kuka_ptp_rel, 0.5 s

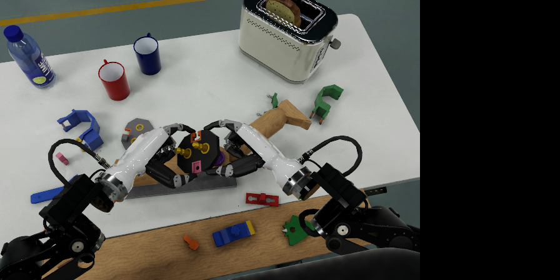R joints 30 -29 38 117 -76 -23 -28, 386 -18 263, 9 99 10, 99 -11 12, 76, tips -59 109 179, -59 200 190, -64 126 142, -82 132 131, -102 138 120. L joints -49 39 -30 -113 64 10 28, 392 14 246, -11 -92 -37, 98 -16 11, 80, tips 18 105 182, 16 216 186, 28 136 142, 50 141 136, 71 145 129. Camera 98 30 867, 46 -8 -89, -17 -99 0

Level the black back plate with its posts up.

R: PTP_REL {A1 -2.22, A2 0.16, A3 1.07, A4 -3.00, A5 3.92, A6 1.18, A7 7.58}
R: GRIP(31.8)
L: PTP_REL {A1 -0.04, A2 5.12, A3 -2.34, A4 0.09, A5 -3.71, A6 -3.72, A7 -3.53}
L: GRIP(87.9)
L: SET_index({index_x -0.7, index_y 2.2, index_z -1.2})
